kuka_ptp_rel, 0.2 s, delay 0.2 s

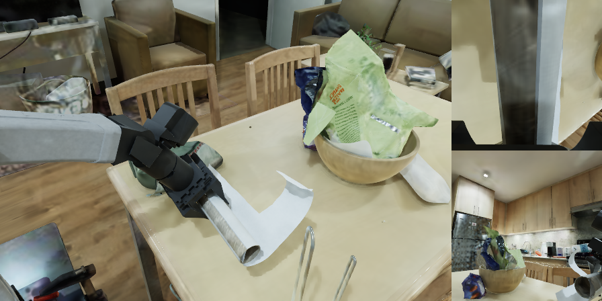R joints 10 89 62 -29 7 -75, 391 6 133, 57 -3 -82, 81 -11 57, 41. Camera 134 -363 603, 49 64 -59, 79 -61 0

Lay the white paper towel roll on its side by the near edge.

PTP_REL {A1 -0.05, A2 4.28, A3 -0.25, A4 1.58, A5 0.17, A6 -2.28}
GRIP(29.9)
